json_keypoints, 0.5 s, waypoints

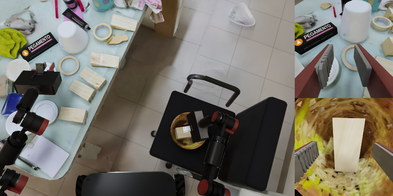R 458 -322 -213, -7 25 -97, 98 18 -2, 70. L 686 284 133, 81 -3 -58, -4 -100 -1, 26. Camera 297 -110 1080, 25 0 -97, -1 -100 0
{"right": {"points": [466.2, -352.1, -96.9, 413.7, -330.1, -211.8, 502.3, -314.3, -214.0]}, "left": {"points": [588.2, 287.8, 202.7, 684.9, 261.1, 133.0, 687.0, 307.5, 133.5]}}

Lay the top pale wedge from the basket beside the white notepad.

{"right": {"points": [469.1, -369.3, -134.9, 416.3, -332.8, -245.9, 505.2, -318.6, -246.9]}, "left": {"points": [588.2, 287.8, 202.8, 684.9, 261.0, 133.1, 687.0, 307.7, 133.6]}}
